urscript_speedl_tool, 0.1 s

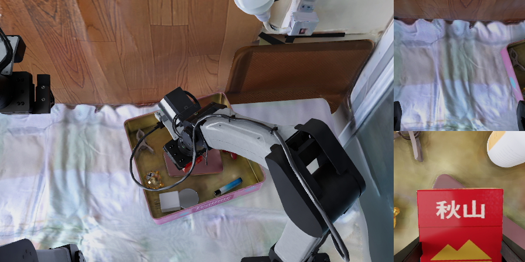R -34 752 401, -21 94 26, 77 0 63, 55. L -322 498 375, -5 88 47, 100 2 6, 98. Camera 823, 0 85 53, 100 0 0

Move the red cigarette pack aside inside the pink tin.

speedl(in_tool([-0.083, -0.113, -0.038, -0.14, 0.04, 0.42]), a=5) # right
rq_move(115) # right
speedl(in_tool([0.000, 0.000, 0.000, 0.00, 0.00, 0.00]), a=5) # left
rq_move(0) # left
